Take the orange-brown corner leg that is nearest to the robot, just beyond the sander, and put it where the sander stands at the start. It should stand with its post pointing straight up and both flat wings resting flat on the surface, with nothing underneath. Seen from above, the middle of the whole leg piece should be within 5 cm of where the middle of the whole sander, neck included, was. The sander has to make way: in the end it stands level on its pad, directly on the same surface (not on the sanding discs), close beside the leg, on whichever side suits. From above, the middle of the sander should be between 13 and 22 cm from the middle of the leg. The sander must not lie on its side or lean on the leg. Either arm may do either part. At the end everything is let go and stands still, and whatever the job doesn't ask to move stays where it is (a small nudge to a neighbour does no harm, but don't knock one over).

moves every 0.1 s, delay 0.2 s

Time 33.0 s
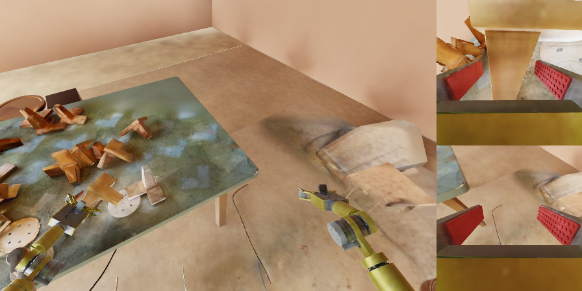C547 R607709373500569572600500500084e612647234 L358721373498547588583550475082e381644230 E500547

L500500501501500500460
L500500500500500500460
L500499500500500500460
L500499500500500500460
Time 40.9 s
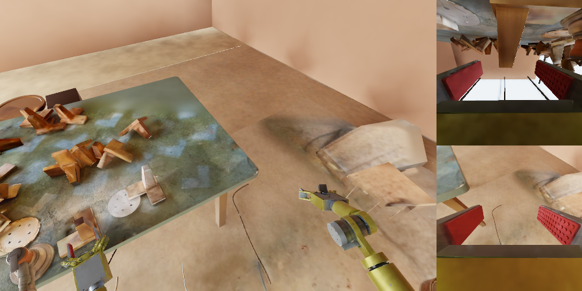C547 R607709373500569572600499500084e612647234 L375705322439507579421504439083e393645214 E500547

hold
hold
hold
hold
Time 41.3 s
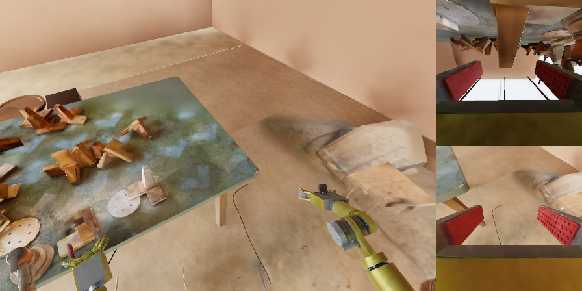C547 R607709373500569572600499500084e612647234 L375705322439507579421504439083e393645214 E500547

hold
hold
hold
hold
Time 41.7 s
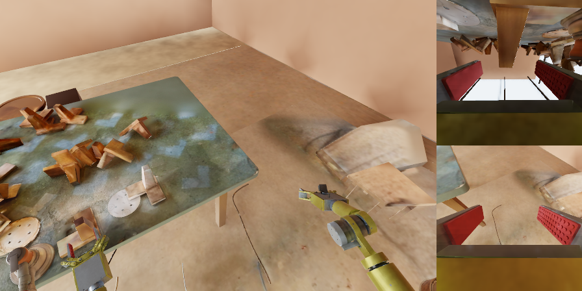C547 R607709373500569572600499500084e612647234 L375705322439507579421504439083e393645214 E500547

done
